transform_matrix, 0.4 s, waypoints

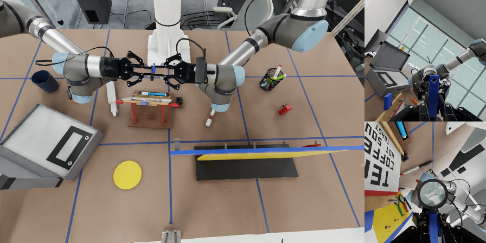R 391 -72 274, -1 99 -17, -83 8 54, 20. L 410 -43 299, -9 -100 2, -83 8 56, 27. Camera 849 3 804, -41 7 -91, 6 100 5
right matrix: -0.550 -0.835 -0.011 0.391 -0.146 0.084 0.986 -0.072 -0.822 0.544 -0.168 0.274; gripper: 0.020
left matrix: 0.556 -0.826 -0.089 0.410 -0.036 0.083 -0.996 -0.043 0.830 0.557 0.017 0.299; gripper: 0.027

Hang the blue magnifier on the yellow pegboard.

right matrix: -0.550 -0.835 -0.010 0.391 -0.147 0.084 0.986 -0.071 -0.822 0.544 -0.169 0.273; gripper: 0.004
left matrix: 0.554 -0.828 -0.089 0.411 -0.036 0.083 -0.996 -0.042 0.832 0.555 0.016 0.299; gripper: 0.000
